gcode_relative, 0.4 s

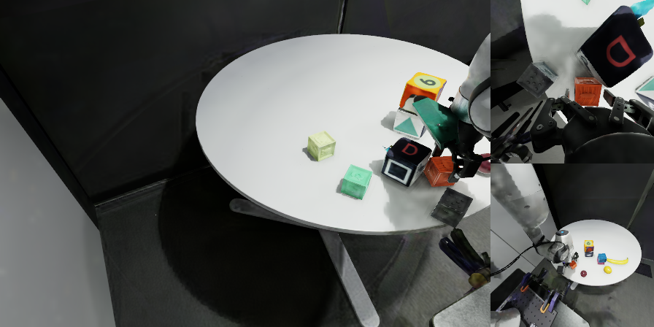R 448 -72 39, 0 0 -100, 92 -40 0, 83. Camera 149 559 649, 65 -25 -72, -43 -90 -7

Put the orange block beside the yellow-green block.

G91 G1 X0.5 Y-0.5 Z-0.5 A-0.1 B0.0 C0.2 S29.9
